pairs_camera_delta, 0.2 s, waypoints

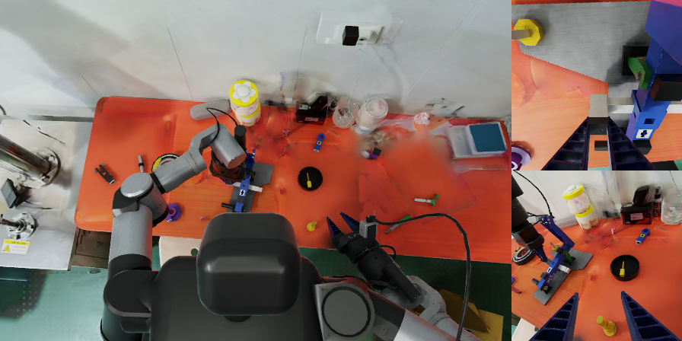R 241 140 1037, -43 -65 62, 90 -22 39, 50. L -95 38 1226, -1 35 94, 97 24 -7, 20. Camera 1244, 0 -31 -95

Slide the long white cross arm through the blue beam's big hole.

R: position x=+0 y=+0 z=+0 rotation rx=+0.0 ry=+0.1 rz=-0.1 grip=+1 | L: position x=+3 y=+0 z=+0 rotation rx=+0.1 ry=+0.7 rz=+0.0 grip=+12
